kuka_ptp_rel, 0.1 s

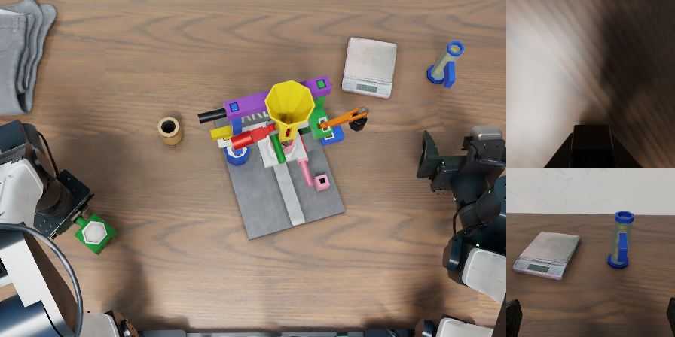R joints -19 83 12 56 -21 -6, 350 -308 138, 97 4 -23, 4 -100 1, 90. L joints 24 94 52 -49 0 -27, 235 363 49, -1 1 -100, 79 -61 -2, 18. Camera 22 38 925, 33 0 -95, 0 -100 0

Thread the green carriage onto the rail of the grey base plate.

R: GRIP(90.6)
L: PTP_REL {A1 -1.57, A2 -1.31, A3 -1.18, A4 -0.17, A5 0.22, A6 2.53}
L: GRIP(0.0)
